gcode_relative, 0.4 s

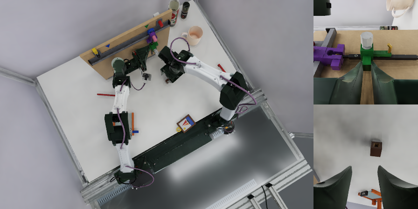R 371 -130 72, 14 1 -99, -97 -21 -14, 46. L 517 -96 179, -1 -100 0, 0 0 -100, 14. Camera 166 55 958, 10 -6 -99, -49 -87 1

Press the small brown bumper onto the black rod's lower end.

T1 G91 G1 X-0.6 Y-1.2 Z-10.4 A0.1 B1.1 C0.0 S46.4
T2 G91 G1 X0.0 Y0.0 Z0.0 A0.0 B0.0 C0.0 S0.0
